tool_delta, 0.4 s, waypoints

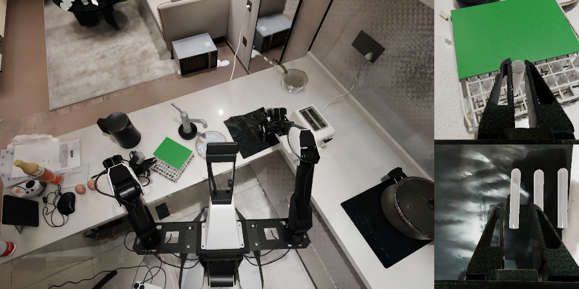R 277 974 615, -19 82 54, 95 0 32, 20. L -300 902 381, 64 42 64, 70 1 -71, 10. Camera 1042, 0 89 46, 100 0 0

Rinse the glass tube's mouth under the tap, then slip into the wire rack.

R500500500500500500503 L496502503499500499490
